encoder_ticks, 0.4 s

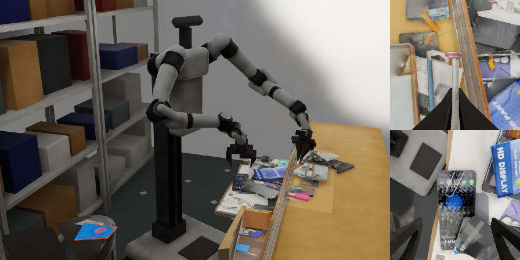R joints -23 42 -59 -118 -38 24 -74, 374 -19 85, -13 22 -97, 85 53 1, 84. L joints -32 34 -37 -76 6 12 -58, 586 119 127, 15 -64 -75, -98 -22 -1, 7. Torso joints 637. Base. Camera 1298 -1428 862, -61 72 -34, 76 65 0
1785,2526,1375,707,1616,2319,1210,84,1682,2434,1631,1188,2119,2185,1393,7,637,0,0,2048

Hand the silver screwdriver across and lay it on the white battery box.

1771,2457,1283,756,1485,2398,1198,84,1682,2433,1632,1188,2119,2185,1395,0,637,0,0,2048
